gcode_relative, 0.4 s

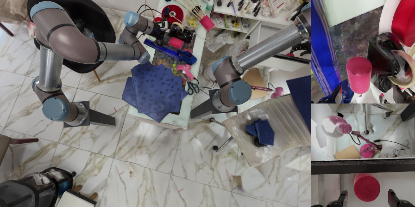R 305 -1078 -43, 0 1 -100, 34 94 1, 70. L 428 -172 91, 1 -75 -66, 74 -44 50, 88. Camera -165 -27 1014, 18 -1 -98, -9 -100 -1

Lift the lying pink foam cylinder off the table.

T2 G91 G1 X1.5 Y-4.0 Z-8.5 A4.6 B7.6 C3.3 S67.2
